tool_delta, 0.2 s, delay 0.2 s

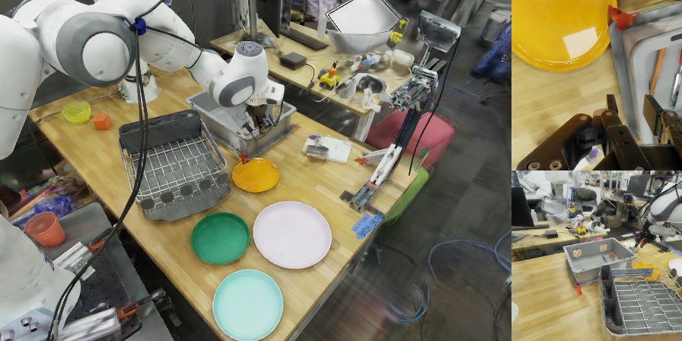R 13 651 857, 8 96 28, -51 -20 84, 32. Camera 822, 0 71 70, 100 0 0

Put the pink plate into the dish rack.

R539363479493507503499
